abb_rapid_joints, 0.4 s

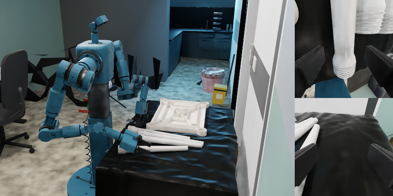R joints 69 -90 74 115 -30 -30 -152, 380 -410 81, 92 1 -38, 0 -100 -2, 72. L joints -104 -113 157 -99 -20 106 -68, 283 -72 64, -13 -38 -92, -17 -90 39, 59. Camera 514 -1777 881, -9 93 -34, 99 10 0
T_ROB_R: MoveAbsJ [69.2,-90.2,74.5,115.3,-29.8,-30.4,-152.5], vmax, fine, tool0;
T_ROB_R: g_MoveTo 72.0;
T_ROB_L: MoveAbsJ [-104.3,-113.2,157.1,-99.3,-19.9,106.2,-67.9], vmax, fine, tool0;
T_ROB_L: g_MoveTo 58.7;

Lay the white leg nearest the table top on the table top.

T_ROB_L: MoveAbsJ [-103.0,-112.3,158.8,-94.0,-18.5,99.9,-66.4], vmax, fine, tool0;
T_ROB_L: g_MoveTo 57.1;
